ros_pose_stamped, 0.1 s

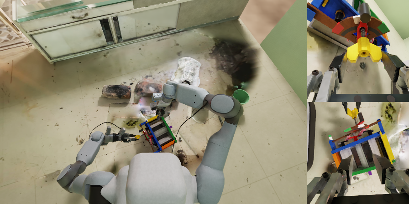R 438 -31 370, -25 23 -94, 96 17 -21, 35. L 333 127 159, 8 -93 -35, -63 -32 70, 56. Camera 46 15 1509, 41 -2 -91, 0 -100 2
right_pose: {position: {x: 0.4378, y: -0.0314, z: 0.3695}, orientation: {x: -0.644, y: -0.745, z: -0.006, w: 0.173}}
right_gripper: {position: 0.0354}
left_pose: {position: {x: 0.3326, y: 0.1271, z: 0.1588}, orientation: {x: 0.782, y: -0.256, z: 0.222, w: 0.523}}
left_gripper: {position: 0.0558}

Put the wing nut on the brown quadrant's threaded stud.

right_pose: {position: {x: 0.4377, y: -0.0311, z: 0.3695}, orientation: {x: -0.645, y: -0.745, z: -0.006, w: 0.173}}
right_gripper: {position: 0.0369}
left_pose: {position: {x: 0.3356, y: 0.1201, z: 0.1600}, orientation: {x: 0.781, y: -0.256, z: 0.223, w: 0.523}}
left_gripper: {position: 0.0154}
